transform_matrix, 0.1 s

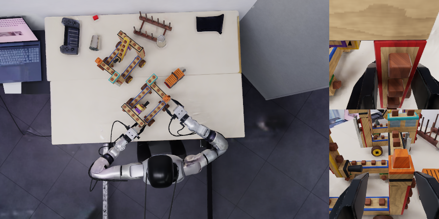R 327 -56 205, 72 64 -27, 66 -75 -2, 53. L 232 101 124, 62 -74 -26, -76 -65 0, 31. Camera 240 -24 1505, 5 -1 -100, -9 -100 0
right matrix: 0.217 0.664 0.715 0.327 0.165 -0.747 0.644 -0.056 0.962 -0.022 -0.272 0.205; gripper: 0.053
left matrix: 0.170 -0.764 0.622 0.232 -0.201 -0.645 -0.737 0.101 0.965 0.000 -0.263 0.124; gripper: 0.031

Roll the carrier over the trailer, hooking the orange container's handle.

right matrix: 0.207 0.650 0.731 0.335 0.170 -0.760 0.627 -0.060 0.964 -0.006 -0.268 0.191; gripper: 0.051
left matrix: 0.170 -0.764 0.623 0.233 -0.201 -0.645 -0.737 0.101 0.965 0.000 -0.263 0.124; gripper: 0.000
